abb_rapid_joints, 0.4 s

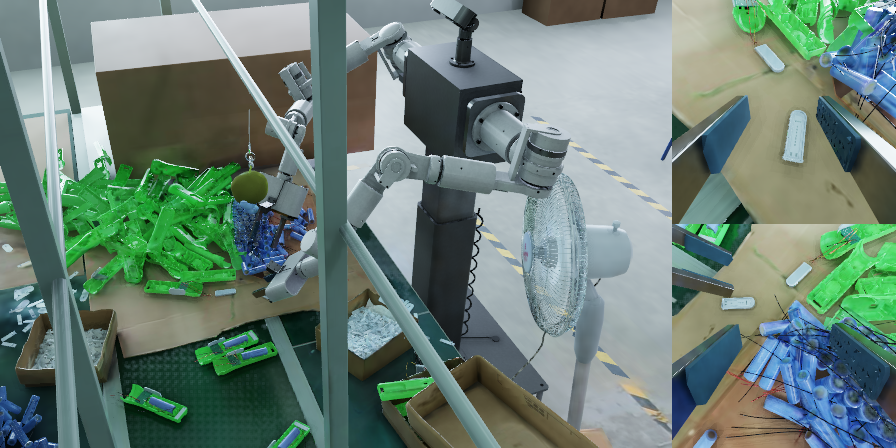R joints -29 80 22 -76 43 65 27, 546 -77 115, 47 33 -81, 56 -83 -1, 72. L joints -10 112 109 -64 66 44 113, 588 58 55, 47 -61 -64, -70 -69 14, 54. Camera 912 1537 1289, -28 -78 -56, -94 34 0
T_ROB_R: MoveAbsJ [-29.4,80.1,21.6,-76.5,42.7,64.6,27.5], vmax, fine, tool0;
T_ROB_R: g_MoveTo 71.5;
T_ROB_L: MoveAbsJ [-9.9,112.2,109.1,-64.5,66.1,44.1,112.9], vmax, fine, tool0;
T_ROB_L: g_MoveTo 53.6;

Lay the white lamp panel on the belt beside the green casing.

T_ROB_R: g_MoveTo 72.1;
T_ROB_L: MoveAbsJ [-9.7,112.2,111.5,-65.7,66.1,50.2,114.2], vmax, fine, tool0;
T_ROB_L: g_MoveTo 53.4;
